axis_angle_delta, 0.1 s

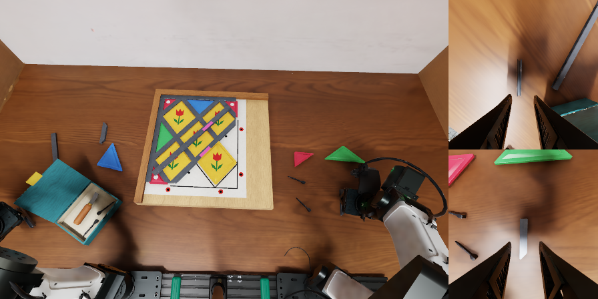R 228 -379 46, 35 -6 -94, -14 -99 1, 42. L 156 550 70, 32 17 -93, 74 -66 14, 32. Camera 48 -1 751, 43 -1 -90, 1 -100 2

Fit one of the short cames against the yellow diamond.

right position: 0.0 0.1 -1.4; rotation: 0.32 0.67 -0.67 1.5; gripper: 4.1
left position: 0.0 0.0 0.0; rotation: -0.09 -0.65 -0.75 0.1; gripper: 3.3
